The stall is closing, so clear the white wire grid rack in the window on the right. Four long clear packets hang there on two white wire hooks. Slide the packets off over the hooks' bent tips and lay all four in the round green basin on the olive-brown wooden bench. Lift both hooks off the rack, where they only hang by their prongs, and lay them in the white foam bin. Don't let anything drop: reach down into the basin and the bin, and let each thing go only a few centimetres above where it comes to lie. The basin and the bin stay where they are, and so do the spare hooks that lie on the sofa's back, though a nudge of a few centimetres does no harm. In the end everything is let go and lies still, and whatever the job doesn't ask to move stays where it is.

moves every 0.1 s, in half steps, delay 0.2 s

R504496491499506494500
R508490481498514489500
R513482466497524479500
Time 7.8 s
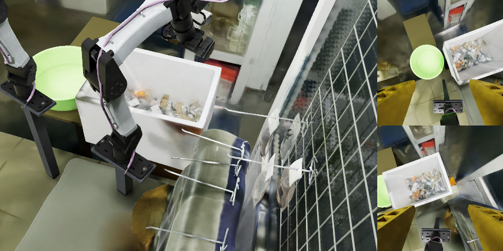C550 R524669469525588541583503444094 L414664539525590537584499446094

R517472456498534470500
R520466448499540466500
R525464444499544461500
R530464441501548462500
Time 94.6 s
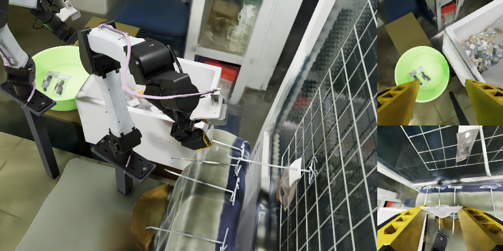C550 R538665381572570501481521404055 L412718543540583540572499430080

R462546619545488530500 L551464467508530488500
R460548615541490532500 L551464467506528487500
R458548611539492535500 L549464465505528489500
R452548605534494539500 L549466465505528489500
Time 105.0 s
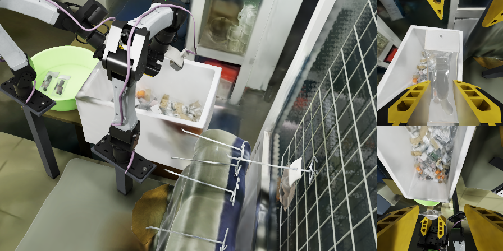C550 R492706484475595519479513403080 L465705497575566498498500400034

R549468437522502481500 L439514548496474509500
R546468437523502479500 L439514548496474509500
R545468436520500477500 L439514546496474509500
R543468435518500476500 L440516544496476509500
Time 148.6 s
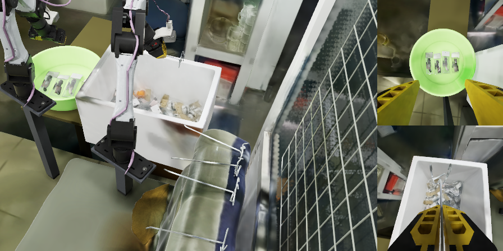C550 R507720517563578494487502401003 L386736559505588547599501489079

R498530521498502482498
R500528514499502483498
R501522513499502483498
R501526513498500484498
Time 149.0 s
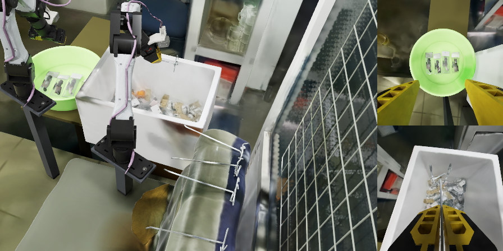C550 R503730522565576493488502401003 L386736559505588547599501489079

R501522510497500483498
R503518507497500483498
R504510505497500483498
R505506503497500483498
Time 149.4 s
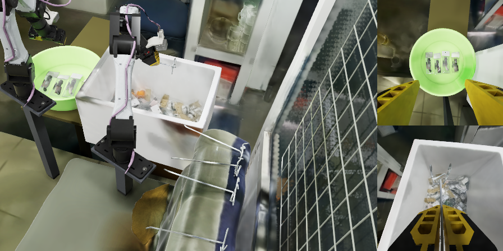C550 R501736524565576493487502401003 L386736559505588547599501489079

R506506502496498485498
R507506500496498485498
R507506500496498485498
R506508502496500485498
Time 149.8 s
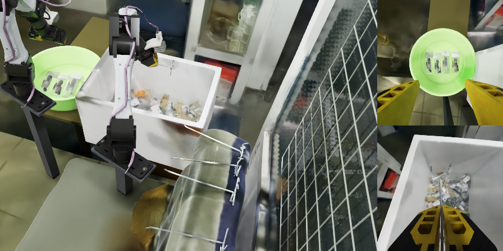C550 R500739525565576494487503401003 L386736559505588547599501489079

R507506500494500484498
R509500497494500484498
R510494492494498484498
R511490491494498484498
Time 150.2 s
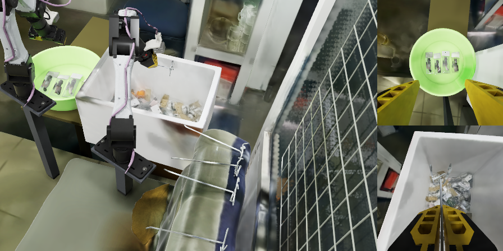C550 R499741527565576494487504401003 L386736559505588547599501489079

R512490489494498484498
R512490489493498486498
R512492489493498486498
R509494489493500488498
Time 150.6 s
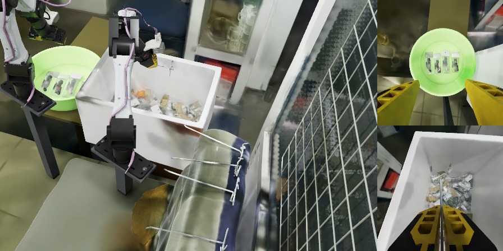C550 R500741527566575495487504401003 L386736559505588547599501489079

R507498490493500493498
R504500493
hold
R501496503
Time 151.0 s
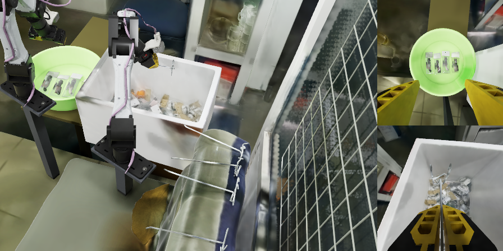C550 R501740526570571493488502401003 L386736559505588547599501489079

R499496504
hold
hold
hold
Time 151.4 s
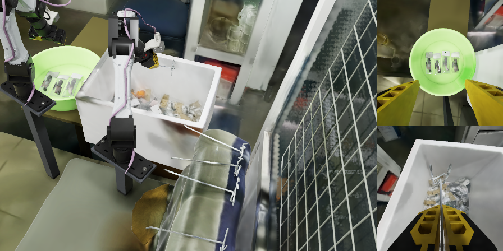C550 R501740526570570492488501401003 L386736559505588547599501489079

hold
R500524500
R500548500
R500574500
R499594497
R499602497
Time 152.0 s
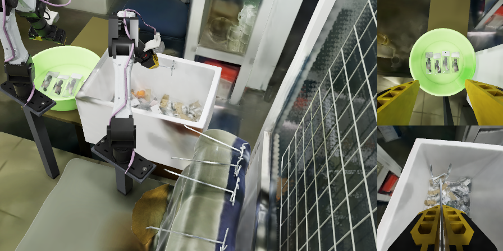C550 R501742526570571493488502401003 L386736559505588547599501489079

R499600502
R499596504
R498594506506500502498
R499594502506500502498
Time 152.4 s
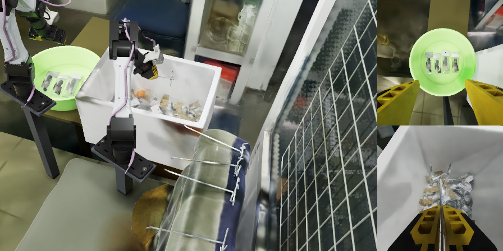C550 R501756525571570491488499401003 L386736559505588547599501489079

R499594502
R499594502
R499594502
R499594504
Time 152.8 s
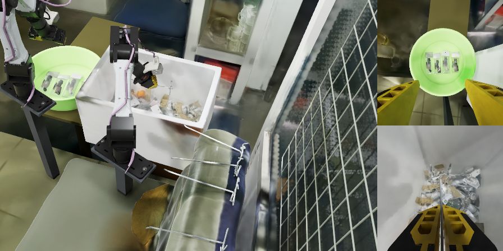C550 R501770525571570491488500401003 L386736559505588547599501489079

R498588511506500502498
R497584515509500501498
R498580513508500503498
R499556509506500502498
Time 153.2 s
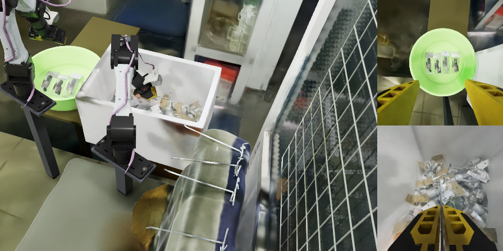C550 R501785524571570491488499401003 L386736559505588547599501489079

R497548508
R499542509
R499540509506500502498
R498540503
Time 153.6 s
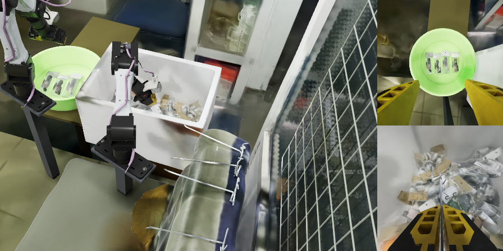C550 R501794524571570491488500401003 L386736559505588547599501489079

R500536500
R499532504
R499526504
R499522504
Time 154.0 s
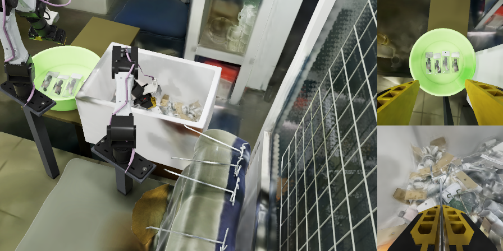C550 R501799524571570492488501401003 L386736559505588547599501489079

R499522502
R499524502
R499524502
R499520502502500501540
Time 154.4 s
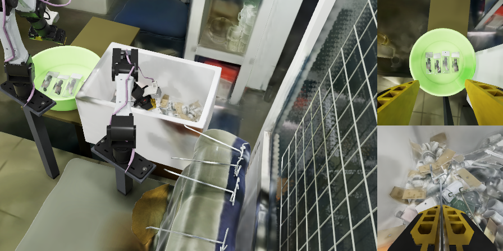C550 R501802525571570492488501401003 L386736559505588547599501489080

R499514502502500501540
R499508502502500501538
R500506500502500501513
R498506499502500501507
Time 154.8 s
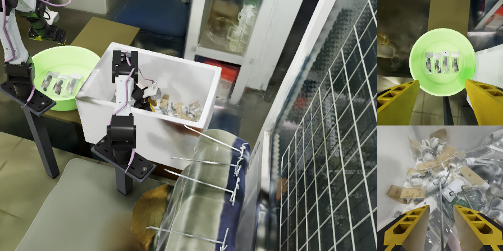C550 R501804525570571492488502401044 L386736559505588547599501489080

R498506499
R499506497
R501506496
R500506493
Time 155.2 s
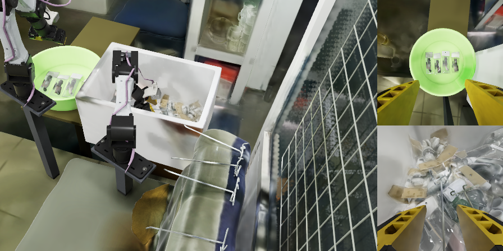C550 R501804525570571493488503401054 L386736559505588547599501489080

R501504496
hold
hold
hold
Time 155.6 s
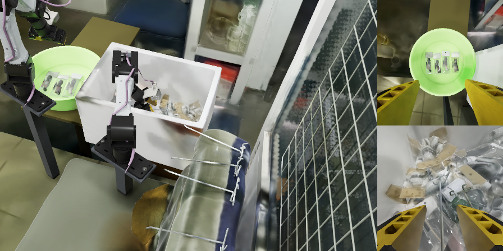C550 R501805525570571493488502401054 L386736559505588547599501489080

R497474505
R496448509
R495404511
R496356521
R494362534508500503500
R497348534511500502500
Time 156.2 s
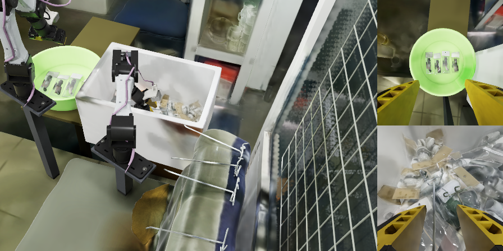C550 R501802521571570490488498401054 L386736559505588547599501489080

R503350509506500502500
R511342483
R512328486
R512318493
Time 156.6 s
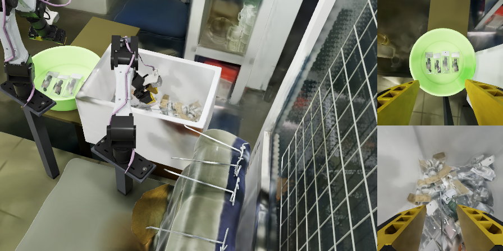C550 R501783524571570492488501401054 L386736559505588547599501489080

R517318489
R520324480
R522332474
R519356472
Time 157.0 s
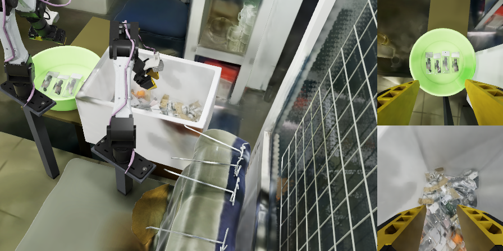C550 R502758523570571494488504401054 L386736559505588547599501489080

R516374472
R513412480
R511440488
R509456494
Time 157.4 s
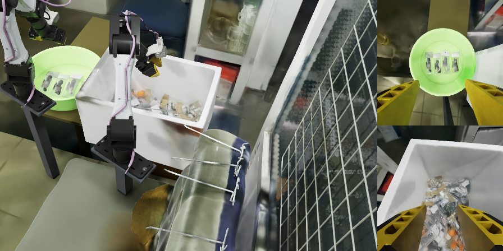C550 R504740521570571493488503401054 L386736559505588547599501489080

R507460500
R508460503
R508460503
R507462504507500500500
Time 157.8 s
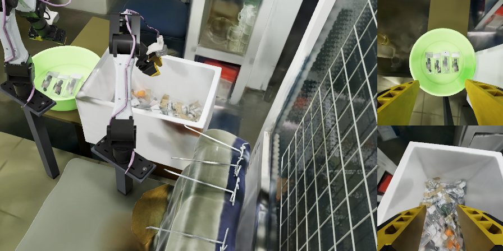C550 R504739519570571491488500401054 L386736559505588547599501489080

R504468505507500500500
R502482504
hold
R500508500
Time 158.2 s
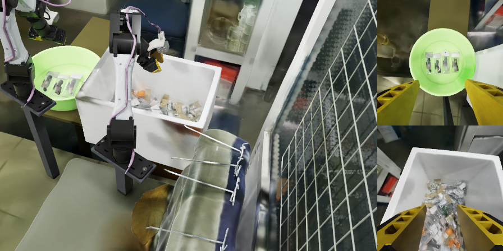C550 R505734519570571493488503401054 L386736559505588547599501489080

R501508498
R501508498
R501508498
R500508500
R500508500
R500508500
R500508500
R500508500
R500506500
R501506498
R500506500
R500506500
R501506498
R501506498
R499506497
R499504497
R499504497
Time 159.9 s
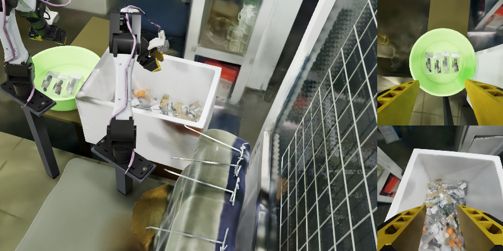C550 R505733520570571494488503401054 L387736559505588547599501489080

hold
hold
hold
hold
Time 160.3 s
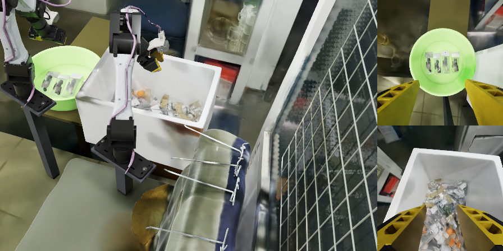C550 R505733520570571494488503401054 L387736559505588547599501489080

done
